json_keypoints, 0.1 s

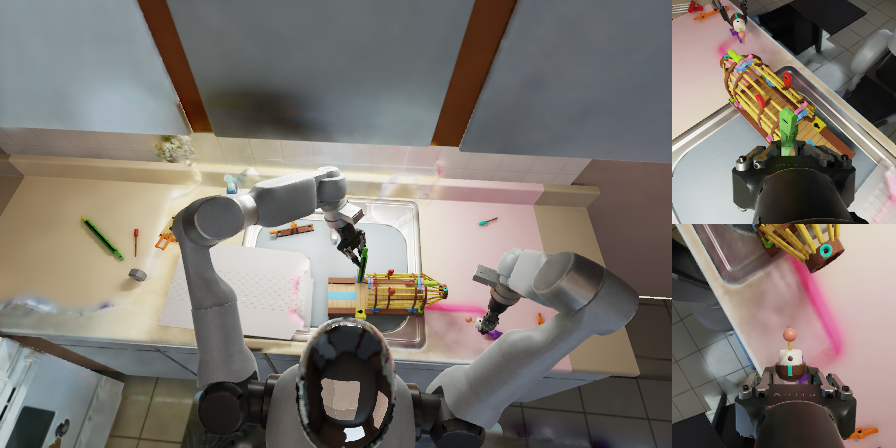R 282 -420 77, -17 -3 -99, 88 -46 -14, 44. L 422 -45 154, -31 -39 -87, -77 64 -1, 19. Camera -95 11 1228, 52 3 -85, 6 -100 1
{"right": {"points": [302.2, -416.2, 195.6, 254.0, -405.0, 81.7, 309.7, -434.2, 73.0]}, "left": {"points": [459.6, 1.6, 258.3, 407.0, -32.6, 154.2, 436.9, -57.4, 154.5]}}

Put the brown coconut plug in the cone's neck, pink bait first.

{"right": {"points": [329.0, -402.4, 194.6, 305.3, -403.0, 76.5, 324.2, -409.3, 74.5]}, "left": {"points": [459.6, 1.8, 258.3, 414.3, -38.5, 154.2, 429.6, -51.3, 154.4]}}
